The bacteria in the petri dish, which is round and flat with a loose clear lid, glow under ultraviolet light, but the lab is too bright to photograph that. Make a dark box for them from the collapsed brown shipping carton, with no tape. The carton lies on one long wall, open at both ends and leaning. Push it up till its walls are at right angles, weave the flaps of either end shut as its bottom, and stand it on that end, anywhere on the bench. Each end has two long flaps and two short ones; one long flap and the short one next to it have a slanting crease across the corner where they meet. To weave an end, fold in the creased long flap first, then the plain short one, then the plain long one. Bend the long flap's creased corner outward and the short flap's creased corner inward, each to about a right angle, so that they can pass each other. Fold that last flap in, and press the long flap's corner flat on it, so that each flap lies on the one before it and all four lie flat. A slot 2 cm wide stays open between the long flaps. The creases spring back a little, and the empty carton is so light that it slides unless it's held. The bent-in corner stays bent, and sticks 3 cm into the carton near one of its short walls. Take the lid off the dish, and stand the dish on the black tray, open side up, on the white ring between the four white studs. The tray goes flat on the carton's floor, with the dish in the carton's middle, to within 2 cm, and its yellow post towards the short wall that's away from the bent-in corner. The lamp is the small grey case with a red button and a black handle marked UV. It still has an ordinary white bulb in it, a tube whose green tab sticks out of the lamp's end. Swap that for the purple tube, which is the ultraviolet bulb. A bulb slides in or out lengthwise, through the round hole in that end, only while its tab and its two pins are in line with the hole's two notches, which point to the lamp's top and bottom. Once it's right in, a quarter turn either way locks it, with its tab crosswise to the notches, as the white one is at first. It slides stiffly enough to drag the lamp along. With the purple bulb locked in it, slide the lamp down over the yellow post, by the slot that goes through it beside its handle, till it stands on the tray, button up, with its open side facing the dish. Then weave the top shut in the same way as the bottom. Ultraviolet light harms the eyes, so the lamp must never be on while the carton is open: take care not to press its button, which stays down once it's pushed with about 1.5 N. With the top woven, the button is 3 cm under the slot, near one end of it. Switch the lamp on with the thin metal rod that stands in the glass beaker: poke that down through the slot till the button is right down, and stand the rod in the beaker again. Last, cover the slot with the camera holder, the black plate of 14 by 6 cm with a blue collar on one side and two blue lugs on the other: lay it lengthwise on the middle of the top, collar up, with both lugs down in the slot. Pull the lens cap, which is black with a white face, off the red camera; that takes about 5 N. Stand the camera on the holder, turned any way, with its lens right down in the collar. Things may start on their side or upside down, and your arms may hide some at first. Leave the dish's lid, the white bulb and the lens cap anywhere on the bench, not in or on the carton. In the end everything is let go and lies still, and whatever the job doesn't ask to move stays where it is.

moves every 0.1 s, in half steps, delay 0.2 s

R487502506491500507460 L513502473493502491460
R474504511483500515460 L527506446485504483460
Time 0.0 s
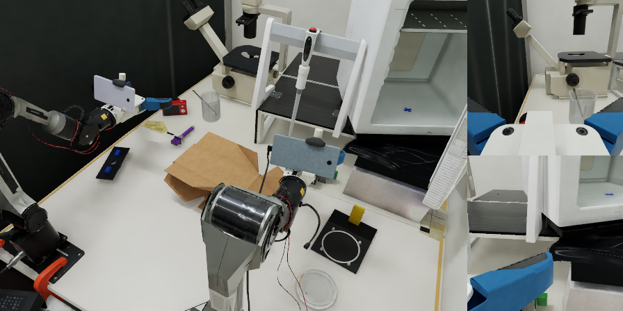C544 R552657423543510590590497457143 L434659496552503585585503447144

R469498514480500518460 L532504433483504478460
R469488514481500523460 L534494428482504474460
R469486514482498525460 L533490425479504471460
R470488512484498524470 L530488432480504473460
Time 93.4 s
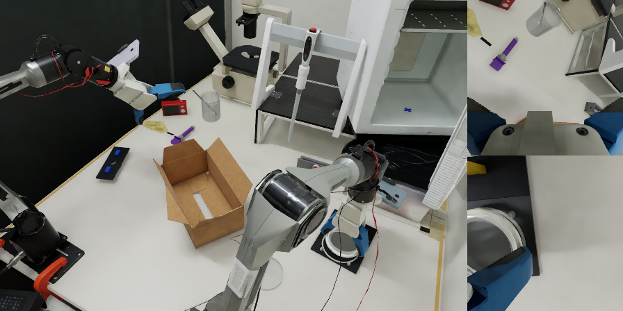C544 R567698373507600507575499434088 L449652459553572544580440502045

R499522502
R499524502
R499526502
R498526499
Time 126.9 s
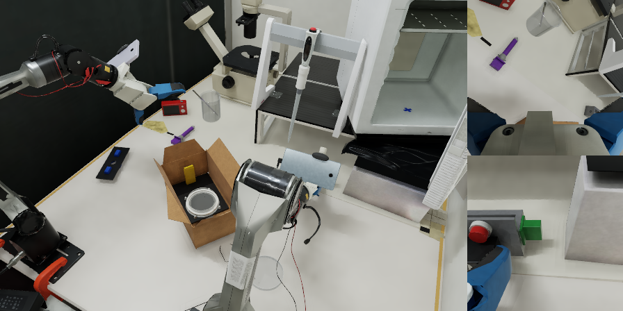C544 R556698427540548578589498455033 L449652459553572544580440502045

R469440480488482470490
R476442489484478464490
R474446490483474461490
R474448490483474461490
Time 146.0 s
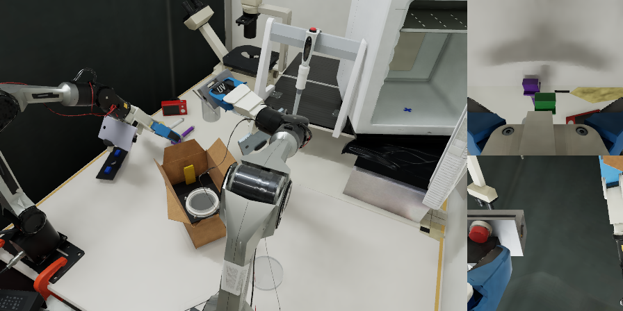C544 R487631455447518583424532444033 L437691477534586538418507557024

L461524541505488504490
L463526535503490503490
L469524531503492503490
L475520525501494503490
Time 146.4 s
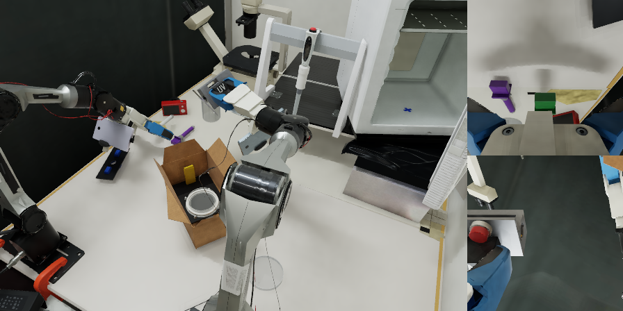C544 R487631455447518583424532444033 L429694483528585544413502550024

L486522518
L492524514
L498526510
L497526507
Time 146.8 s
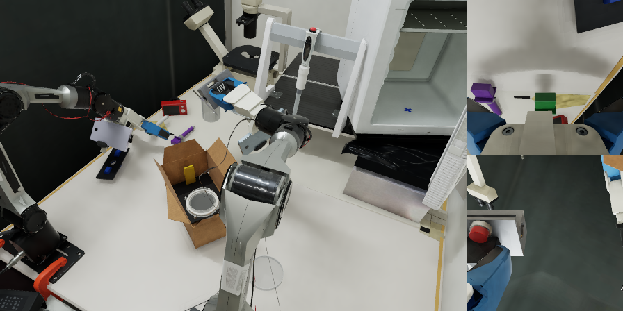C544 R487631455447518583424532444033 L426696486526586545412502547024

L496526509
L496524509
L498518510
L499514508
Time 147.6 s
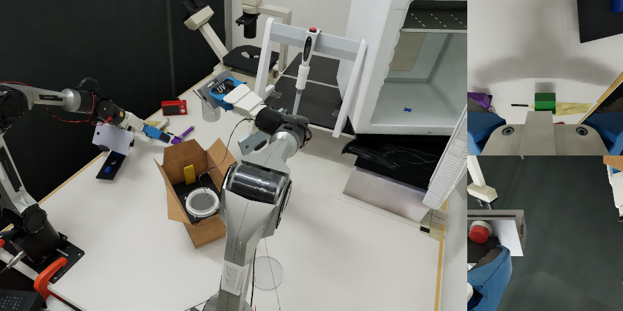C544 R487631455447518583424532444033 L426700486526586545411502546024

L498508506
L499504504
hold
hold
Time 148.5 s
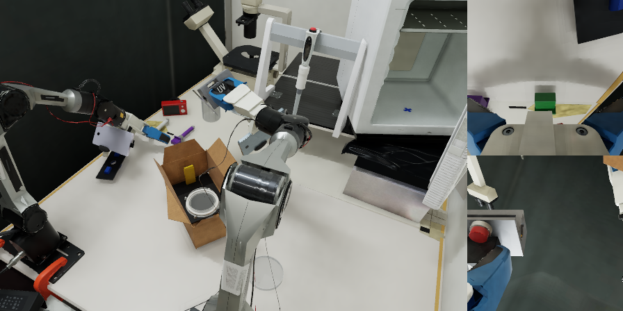C544 R487631455447518583424532444033 L426701487525586545412501547028

hold
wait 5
L497458492
L491418484
L516410474499504502500
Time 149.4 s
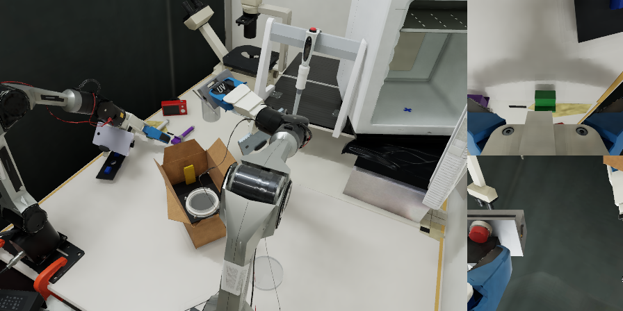C544 R487631455447518583424532444033 L426701487525585545412501547047

L550422466500510500500
L559448463500512500500
L568470462498512499500
L567480466499512497500
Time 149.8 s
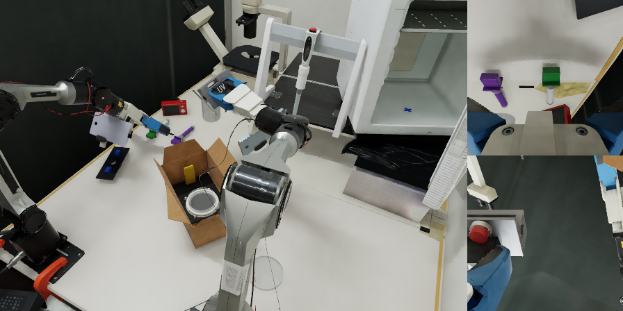C544 R487631455447518583424532444033 L429689484525585545413500550047

L565484469499512497500
L557492475498510499500
L542498480497506501500
L528512483
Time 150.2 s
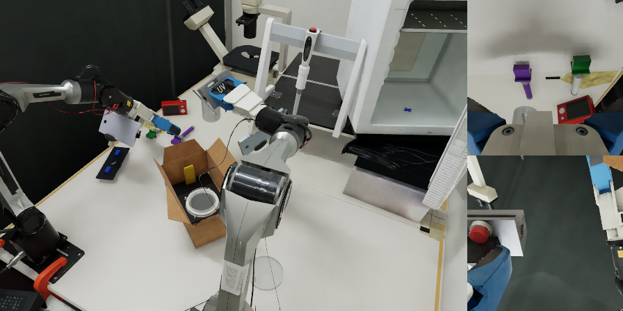C544 R487631455447518583424532444033 L439686480530585544417501555047

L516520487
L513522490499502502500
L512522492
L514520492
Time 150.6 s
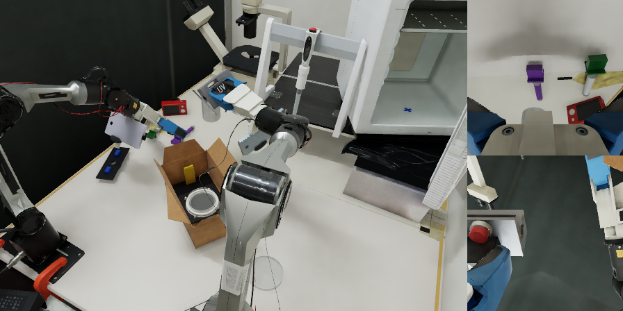C544 R487631455447518583424532444033 L443687478530585543417501556047

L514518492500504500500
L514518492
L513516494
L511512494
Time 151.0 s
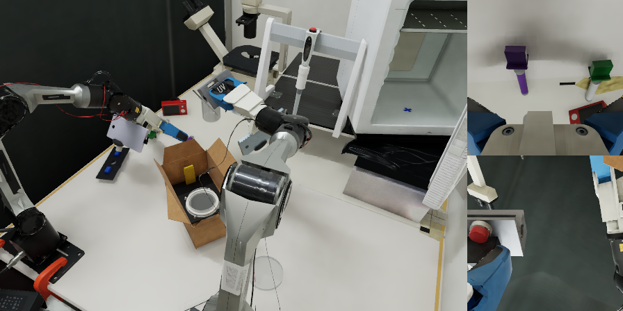C544 R487631455447518583424532444033 L444690477530585543418500557047

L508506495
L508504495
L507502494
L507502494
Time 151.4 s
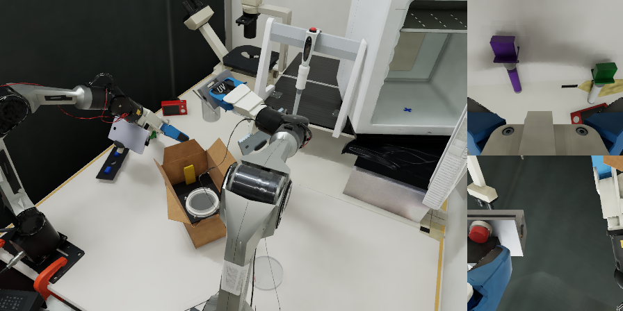C544 R487631455447518583424532444033 L445692477530585542418500557047

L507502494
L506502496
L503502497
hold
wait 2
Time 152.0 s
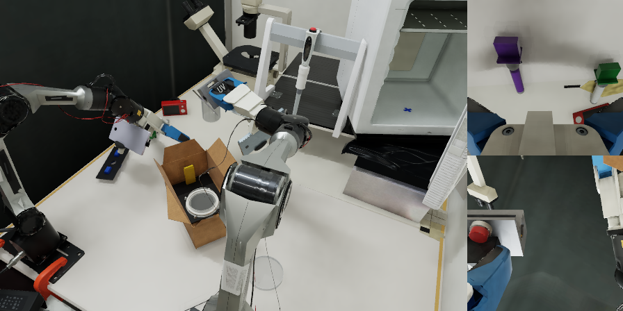C544 R487631455447518583424532444033 L446692477530585542418500558047

R490508509498494489490
R483516517496486477490
R478522524493484467490
R472526523493482463490
R468528522494482461490
R468528522494484461490
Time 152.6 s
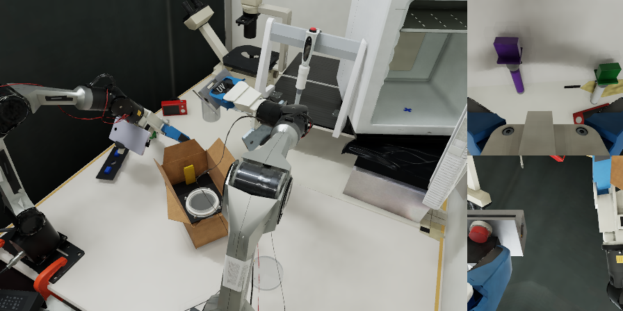C544 R486633458445527579432540439033 L446692477530585542418500558047

R470528523494486461490
R472528523494488461490
R475528527494492459490
R477526527496494460490
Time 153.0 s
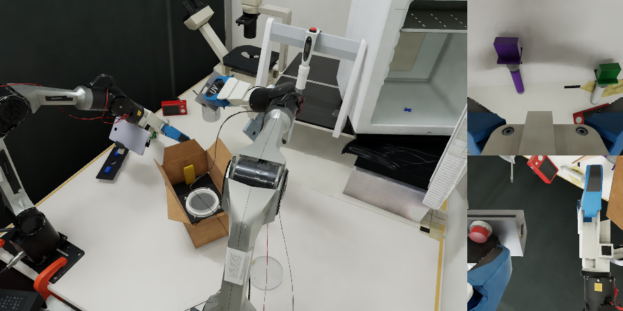C544 R481638461445542573449552432033 L446692477530585542418500558047

R480524529498498461490
R483520528498500465490
R488516525500502472490
R495508519500502483490
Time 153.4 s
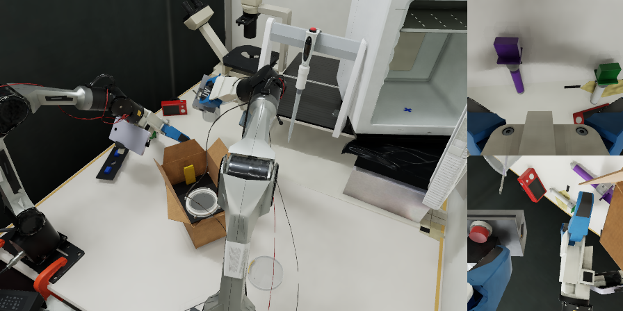C544 R476643464452556568467560427033 L446692477530585542418500558047

R497502518503504486490
R498500521503504486490
R496500522504504484490
R495498524506504485490
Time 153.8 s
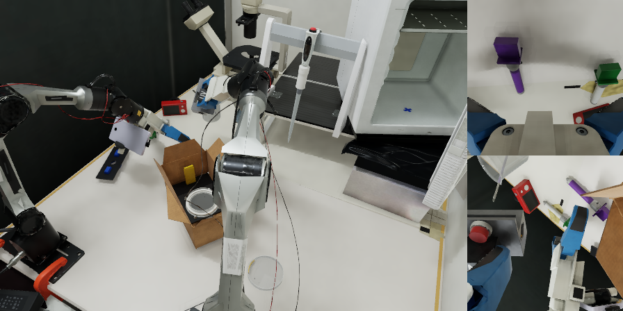C544 R474647465458562566475562426033 L446692477530585542418500558047

R494498521504504484490
R497496520504504489490
R500492517505506493490
R503490514505506498490
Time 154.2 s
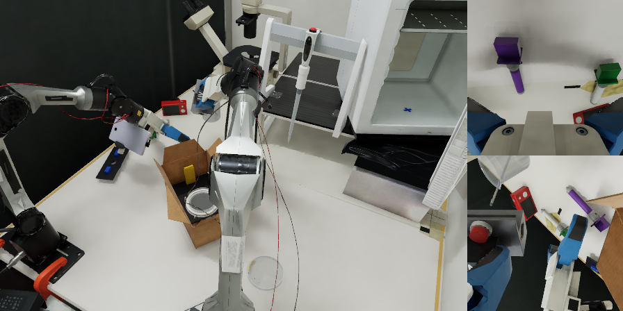C544 R472649467463566566481564425033 L446692477530585542418500558047

R503488514507504498490
R505486515507504498490
R505486515506504500490
R504486512506504500490
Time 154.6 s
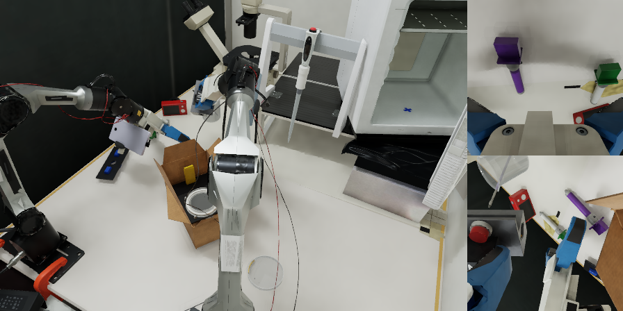C544 R472649467465567565481564425033 L446692477530585542418500558047

R503488510
R502490507
R501494503
hold
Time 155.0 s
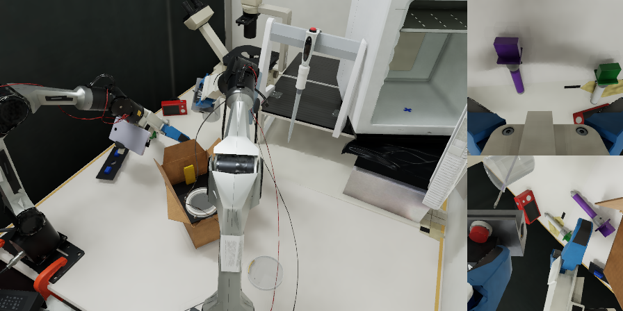C544 R473648469466565568480565427033 L446692477530585542418500558047

hold
R509490488501500513490 L496500471500506500500
R517480479500500528490 L493502440501510498500
R514478480502500529490 L494498442503510499500
R523470479504502534490 L498492439504510495500
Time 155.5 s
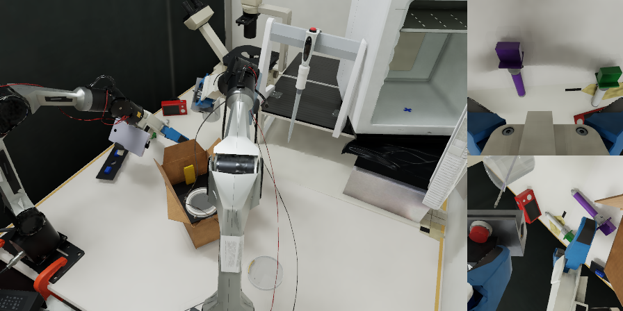C544 R472648468464564567478564427033 L445693474530586541419500559047

R525464475505502538490 L497490435506510496500
R514468480505500532490 L499490448504508495500
R513466477505502536490 L504508474503504497500
R517464472506504541490 L508524497
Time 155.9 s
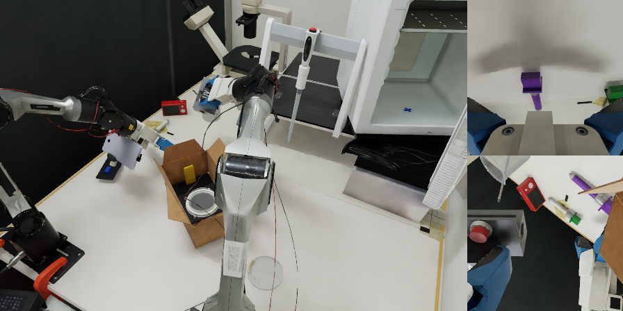C544 R477645465454557569465559428033 L444695462533586540423500564047

R519462469505506547490 L510536506
R520460469507508548490 L509546510
R515466478508508535490 L508534507
R512466479509508531490 L502516507501500498492
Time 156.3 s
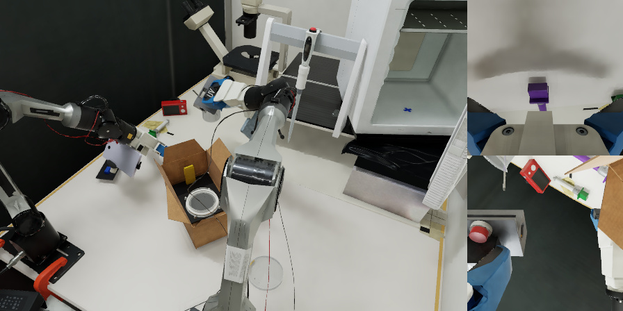C544 R480641461446545572449551430033 L445699460535585540424500565047

R512466479507508531490 L498504506501500498492
R509466476507506531490 L496500505500500500495
R503472482507502522490 L496500505
R504474484508502518490 L494500504500498500491
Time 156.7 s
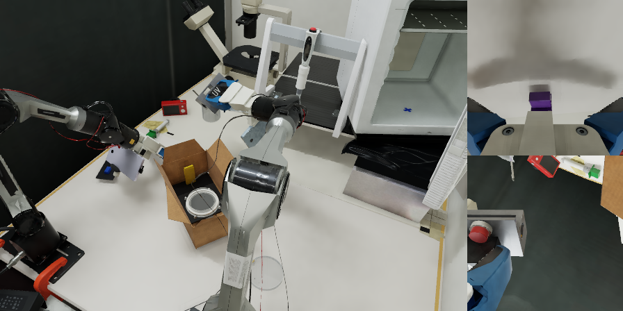C544 R483637458445533577436542436033 L446702461536584541425500566040

R502476484506504517490 L494500504500498500491
R501476481507504520490 L497500503
R503474482507504520490
R505472482507504520490
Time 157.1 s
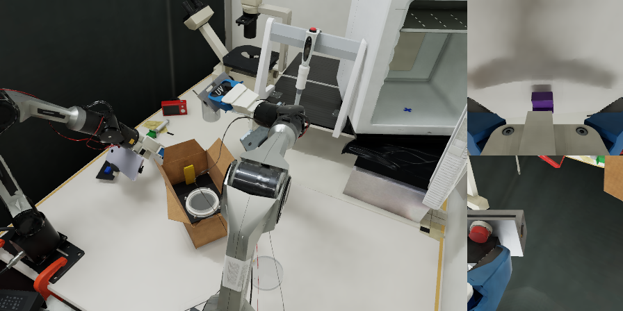C544 R485635457447527580429537440033 L445702461535584541425500566031

R502474484507502516490
R499478487506498511490 L500500500500500500491
R495480490506496507490 L500500500500500500491
R492482488507496505490 L500500500500500500495
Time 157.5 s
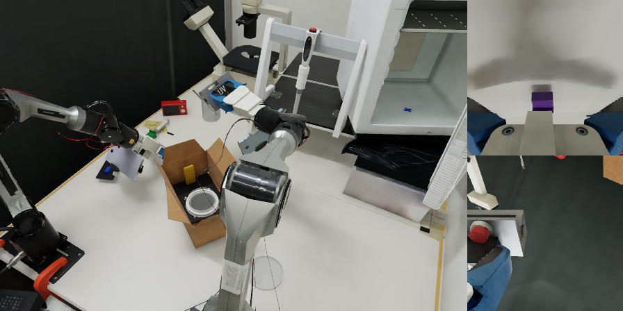C544 R487633456449522583423532444033 L445702461535584541425500566029

R489484489505494504490
R489484489505494504490
R491486490505494504490
R490488492503496503490 L500500500500500500488
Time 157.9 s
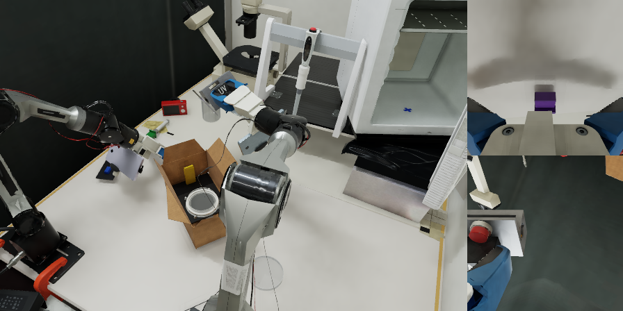C544 R487633456449521583423532445033 L445702461535584541425500566024

R493494495 L500500500500500500488
R495498496 L500500500500500500489
hold
hold
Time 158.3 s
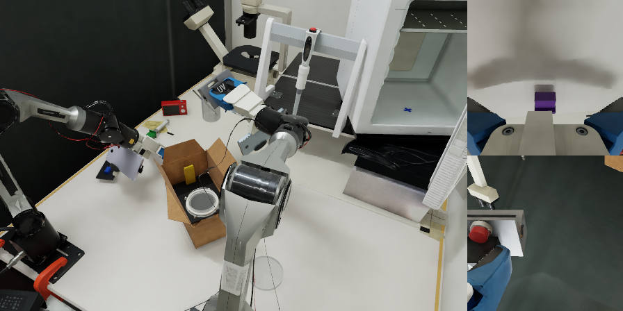C544 R487631455447518583423532444033 L445702461535584541425500566024

hold
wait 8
L488462504507498492490
L476424506514496486490
L467426479507500488490
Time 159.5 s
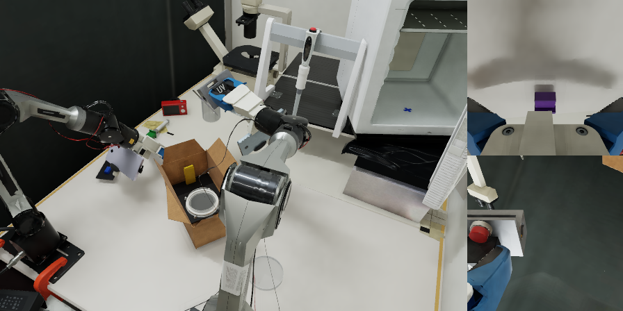C544 R486631454447518583423532444033 L445702461535584541424500565024

L467442451500504494490
L465468429491510501490
L466456421482510495490
L475432420477514487490
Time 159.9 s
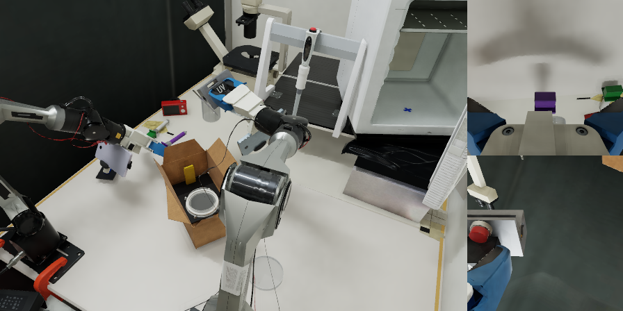C544 R486631454447518583423531444033 L440692458540581544424503565024

L498402454478514474490
L520384486479514464490
L541380499486518458490
L547384495489522455490
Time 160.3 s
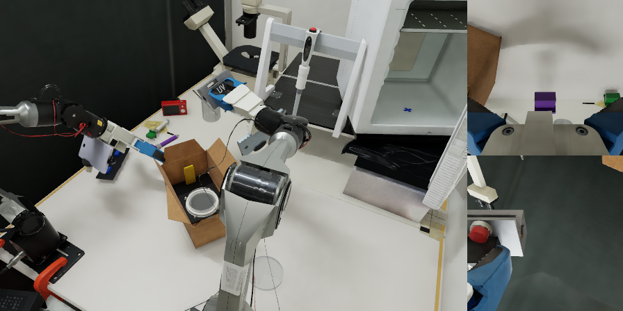C544 R486631454447518583423531444033 L436682448548582531428517567024

L549400474493526457490
L550412459493528457490
L551424447494528455490
L549430440494528455490
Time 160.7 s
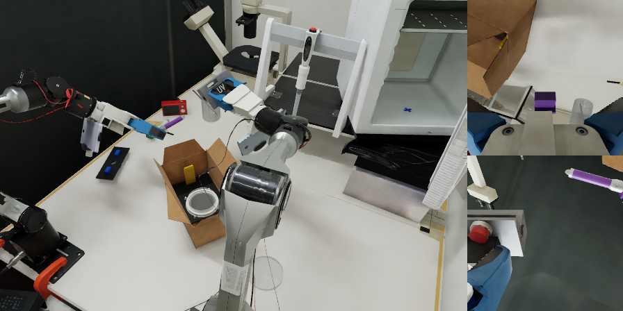C544 R486631454447518583423531444033 L442666448568571520440538570024

L547436433495528453490
L546438430495528453490
L540450451498520467490
L531462475500512478490
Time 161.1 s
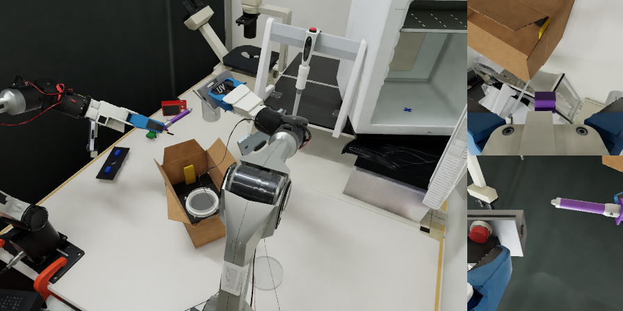C544 R486631454447518583423531444033 L448657441584553508459553575024

L524476492500506489490
L524482494498506493490
L526480495500506494490
L523476500502504494490
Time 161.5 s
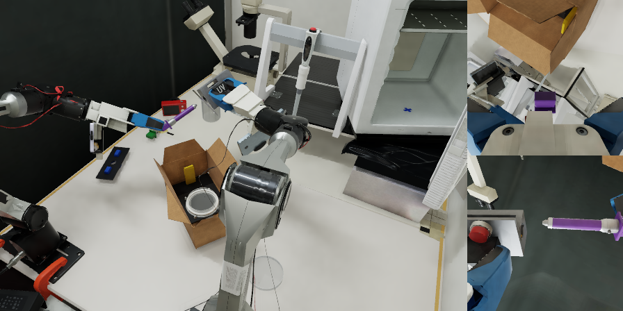C544 R486631454447518583423531444033 L452653438589545504468557576024

L519478501502504494490
L513482499500502494490
L511486498
L510486495
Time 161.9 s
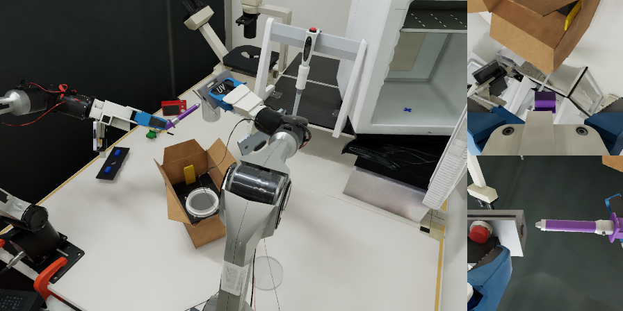C544 R486631454447518583423531444033 L454652438590544503470557577024

L510486495
L508488495
L508490497
L505492498
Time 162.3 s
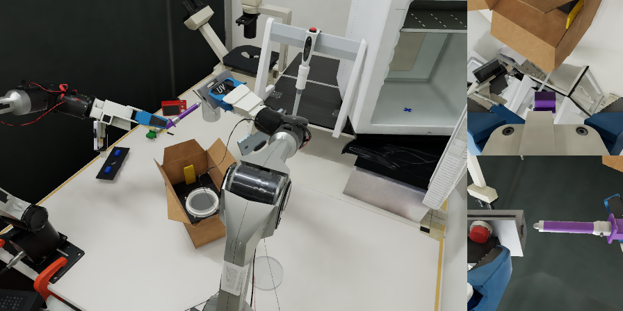C544 R486631454447518583423531444033 L454651438590543503470557576024

L503494497
L501496496
L501498496
hold
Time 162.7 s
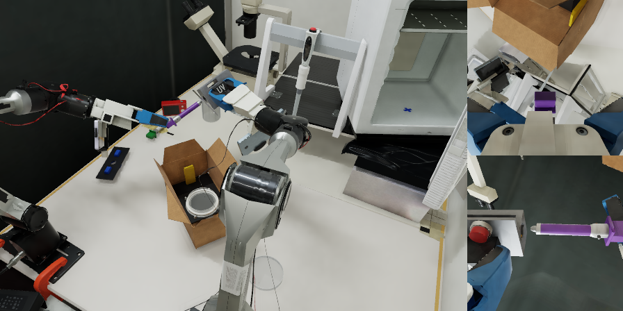C544 R486631454447518583423531444033 L455650438591542502471558576024

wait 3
L503500497503502499490
L507500498
L507502498
L503504499
